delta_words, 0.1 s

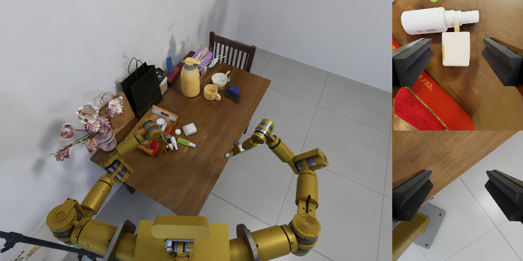R 224 1199 613, -17 95 26, 92 6 39, 64. L -166 1293 725, 22 96 18, 32 10 -94, 61. Camera 1334, 1 83 55, 100 -1 0

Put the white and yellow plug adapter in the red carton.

R right 0 open 1 L left 1 down 9 away 1 tipaway 0 open 2
